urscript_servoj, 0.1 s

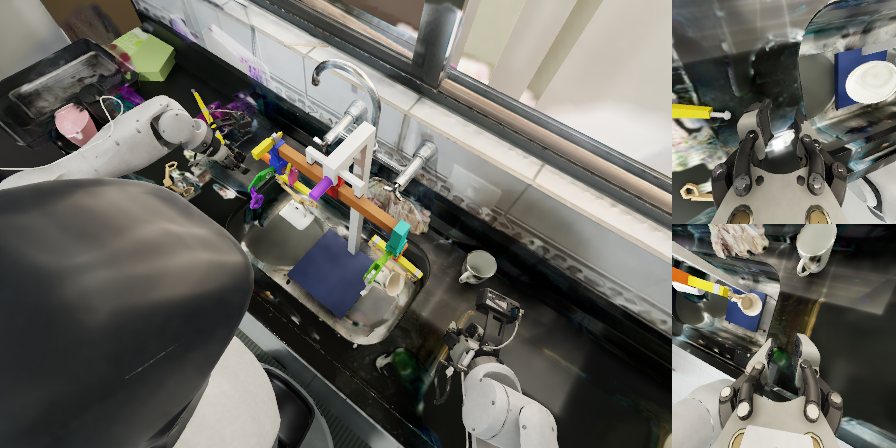R joints -47 -2 53 -124 12 18 46, 420 -273 165, 53 37 -76, 28 -92 -26, 27. L joints 53 -25 -60 -81 7 -11 -63, 473 422 53, 36 -30 -88, -21 -95 24, 28. Camera 149 -174 931, 35 28 -89, 62 -78 0
servoj([-0.8229, -0.0305, 0.9172, -2.1594, 0.2100, 0.3128, 0.7956]) # right
rq_move(197) # right
servoj([0.9304, -0.4313, -1.0423, -1.4165, 0.1152, -0.1841, -1.1034]) # left
rq_move(197) # left

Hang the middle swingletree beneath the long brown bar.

servoj([-0.7917, 0.0414, 0.9473, -2.1823, 0.1323, 0.2341, 0.8492]) # right
rq_move(196) # right
servoj([0.7959, -0.4966, -0.9812, -1.3448, 0.2386, -0.2708, -1.2169]) # left
rq_move(195) # left
